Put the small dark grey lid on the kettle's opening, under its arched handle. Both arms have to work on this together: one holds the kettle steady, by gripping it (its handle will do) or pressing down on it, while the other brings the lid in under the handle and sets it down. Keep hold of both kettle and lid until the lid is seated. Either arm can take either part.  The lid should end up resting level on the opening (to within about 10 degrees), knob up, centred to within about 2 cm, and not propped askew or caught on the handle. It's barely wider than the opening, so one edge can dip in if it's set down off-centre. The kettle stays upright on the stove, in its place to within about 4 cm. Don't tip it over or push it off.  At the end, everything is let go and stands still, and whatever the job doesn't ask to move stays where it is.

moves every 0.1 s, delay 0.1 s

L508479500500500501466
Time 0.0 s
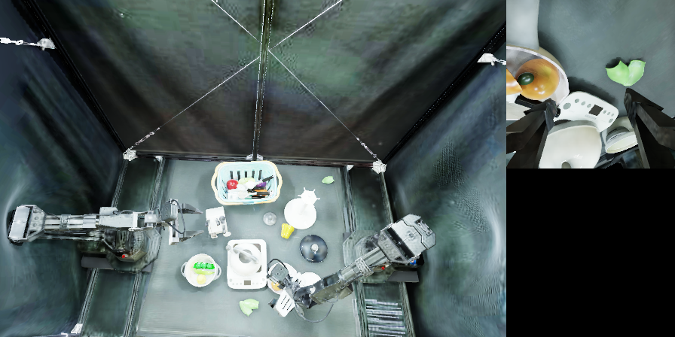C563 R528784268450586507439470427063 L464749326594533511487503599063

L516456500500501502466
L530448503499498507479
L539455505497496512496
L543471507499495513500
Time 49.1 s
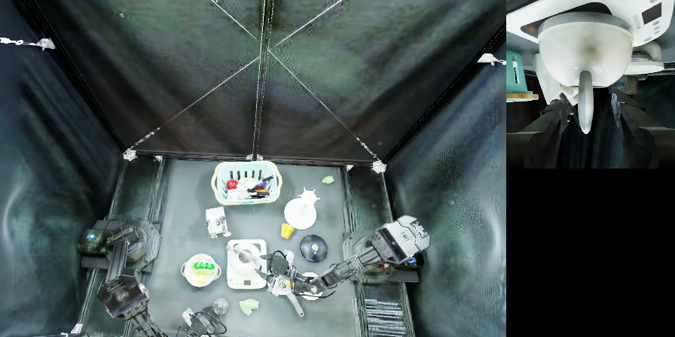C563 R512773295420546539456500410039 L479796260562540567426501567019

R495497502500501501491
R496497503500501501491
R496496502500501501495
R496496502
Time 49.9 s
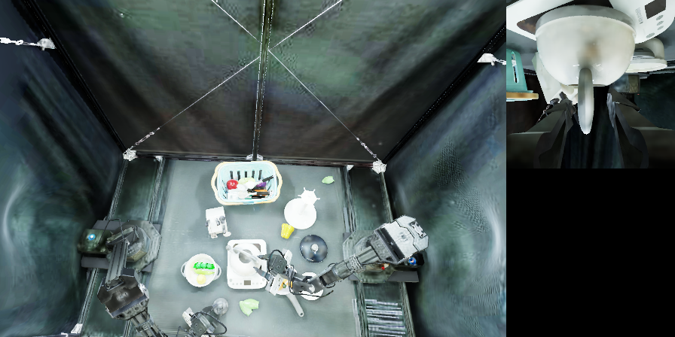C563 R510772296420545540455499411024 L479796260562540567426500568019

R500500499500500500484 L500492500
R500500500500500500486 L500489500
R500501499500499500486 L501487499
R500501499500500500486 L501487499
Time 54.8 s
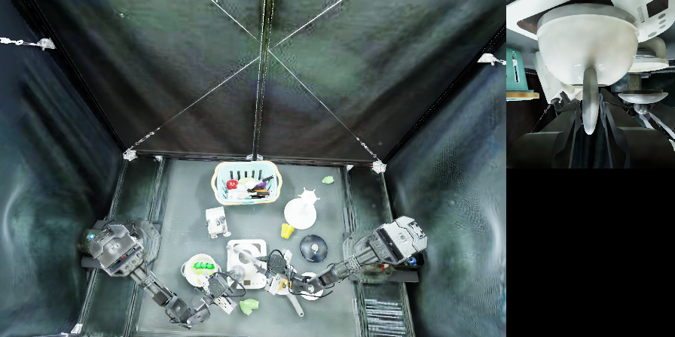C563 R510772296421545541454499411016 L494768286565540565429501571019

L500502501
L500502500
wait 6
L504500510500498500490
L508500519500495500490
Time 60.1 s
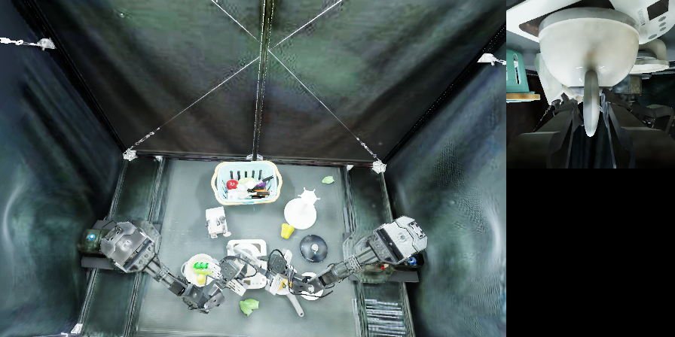C563 R511773296421546541454499411028 L500771299557540572421500562029

R500495499 L483488475500508499500
R511489493 L481482472500508499500
R521481487 L480476472500508500500
R525472483 L481468475501507500500
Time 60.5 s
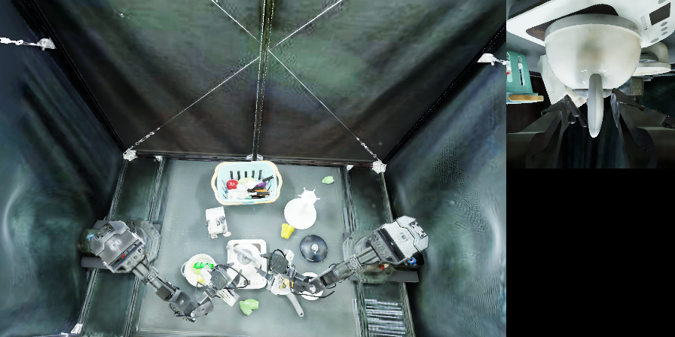C563 R513773296422546542453500412038 L494767290563540566427501569029

R525470483 L482462477501506500500
R518473488 L489473486501503499500
R512479492 L496485493
R508485495 L500493497
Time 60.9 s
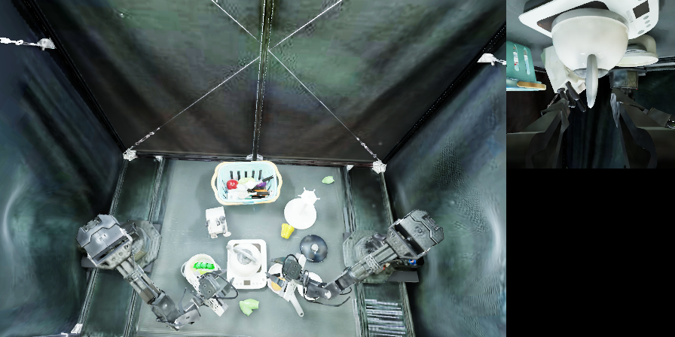C563 R521765291421546541454500411038 L488758284567540563431500573029

R505487495 L501495498
R504489495 L501495498
R504489495 L501495498
R503488494 L501496498
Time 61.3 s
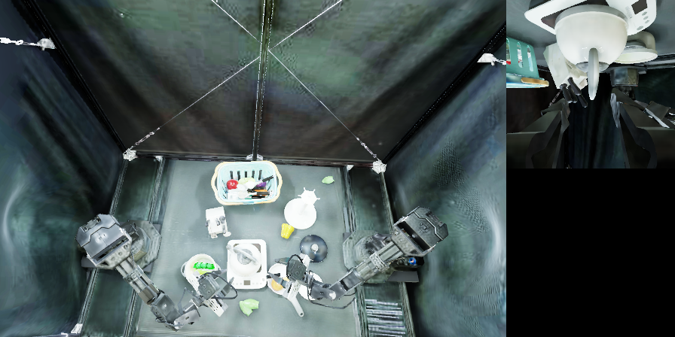C563 R524762290422546541453499412038 L488758284567540563431500573029

R503489495 L500498498
R501491495 L500498498
R500493496 L500499499
R499494496
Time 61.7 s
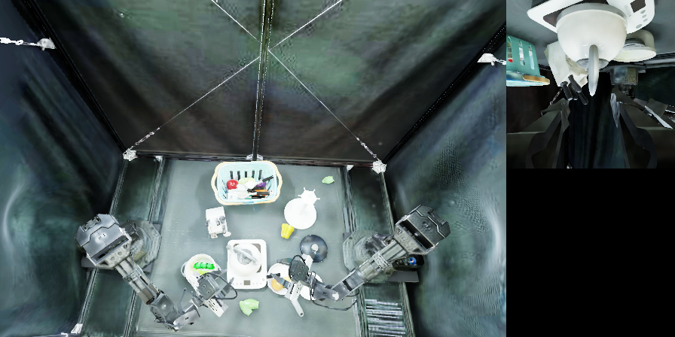C563 R525761289422546541453499412038 L488757284567540563431501573029

R498494497
R498495497
R498494497
R498495497
R499496497
R499498498
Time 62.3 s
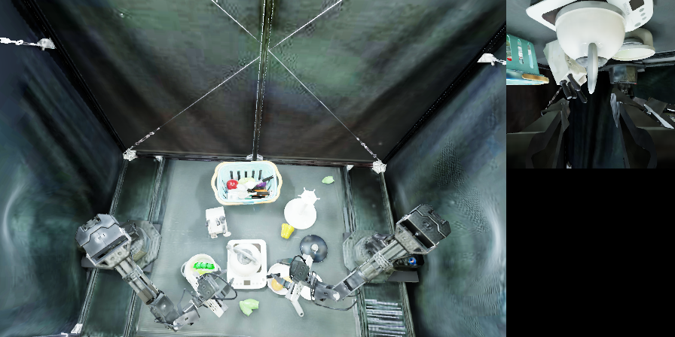C563 R525760289421546541454499411038 L488757283567540563431501573029

R499498498
R499498500
R499498499
hold
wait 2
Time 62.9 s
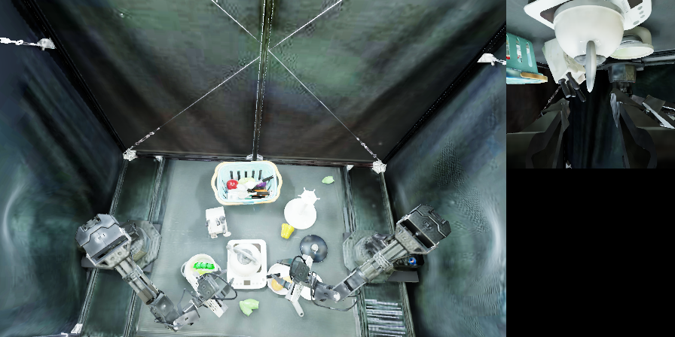C563 R525759289421545541454499411038 L488757283567540563431501573029

hold
hold
hold
hold
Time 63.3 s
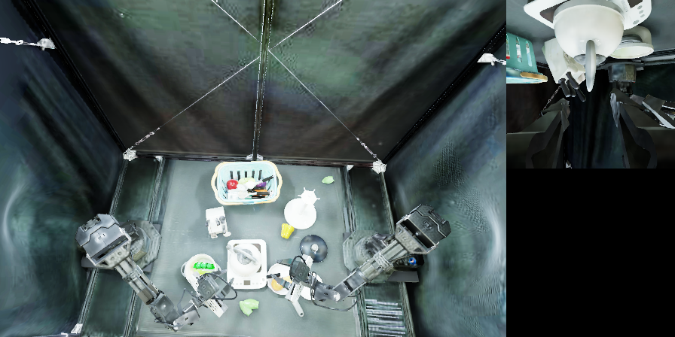C563 R525759289421545541454499411038 L488757283567540563431501573029

hold
hold
hold
hold
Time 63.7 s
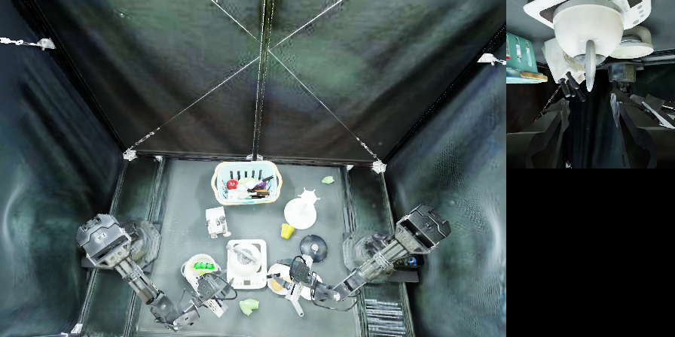C563 R525759289421545541454499411038 L488757283567540563431501573029

hold
hold
hold
hold
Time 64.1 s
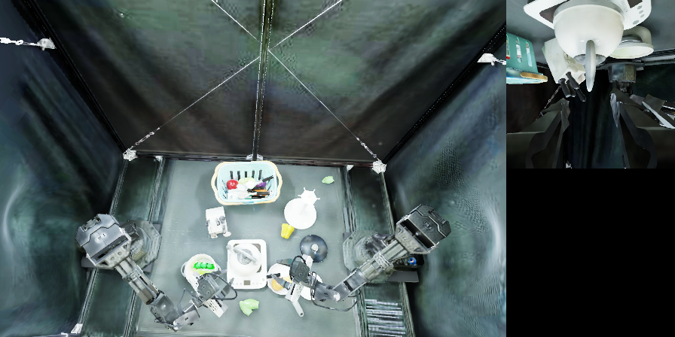C563 R525759289421545541454499411038 L488757283567540563431501573029

done
